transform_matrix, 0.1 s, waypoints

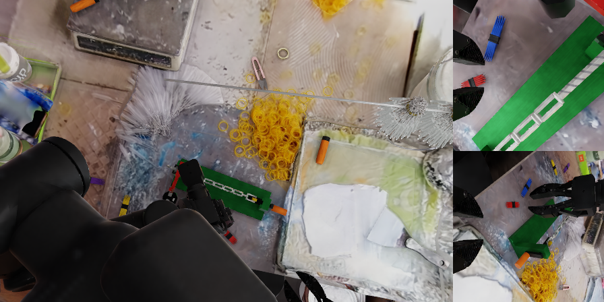R 152 -194 110, 17 80 -57, 98 -21 0, 29. L 126 31 50, -3 -19 -98, 91 -42 5, 30. Camera 144 18 1229, 12 11 -99, 67 -74 0
right matrix: 0.120 0.977 0.174 0.152 0.562 -0.212 0.799 -0.194 0.818 0.002 -0.575 0.110; gripper: 0.029
left matrix: 0.424 0.905 -0.029 0.126 0.887 -0.421 -0.190 0.031 -0.184 0.055 -0.981 0.050; gripper: 0.030

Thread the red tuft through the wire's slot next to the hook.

right matrix: 0.119 0.977 0.175 0.152 0.565 -0.211 0.797 -0.193 0.816 0.004 -0.577 0.110; gripper: 0.030
left matrix: 0.113 0.993 -0.020 0.126 0.972 -0.115 -0.206 0.014 -0.207 0.004 -0.978 0.040
